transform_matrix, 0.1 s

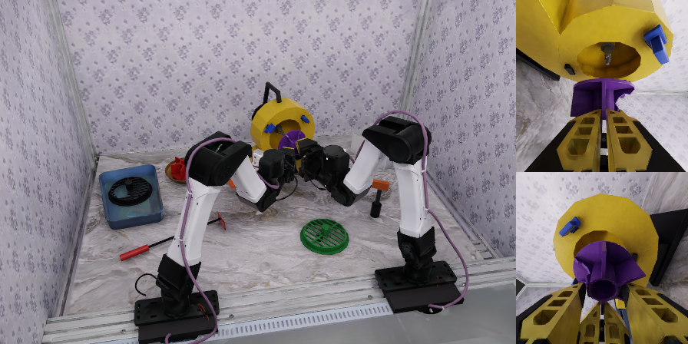R 416 -87 166, 95 31 -1, 0 -3 -100, 45. L 405 -58 167, 88 -48 -2, 3 1 100, 4. Camera -735 226 941, 80 -13 -58, -16 -99 0
right matrix: 0.314 0.001 0.949 0.416 -0.949 -0.029 0.314 -0.087 0.028 -1.000 -0.008 0.166; gripper: 0.045
left matrix: 0.476 0.027 0.879 0.405 0.879 0.006 -0.476 -0.058 -0.018 1.000 -0.021 0.167; gripper: 0.004

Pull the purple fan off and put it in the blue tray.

right matrix: 0.301 0.015 0.954 0.409 -0.953 -0.038 0.301 -0.091 0.041 -0.999 0.003 0.173; gripper: 0.000
left matrix: 0.490 0.014 0.871 0.399 0.871 0.013 -0.491 -0.058 -0.018 1.000 -0.006 0.171; gripper: 0.000
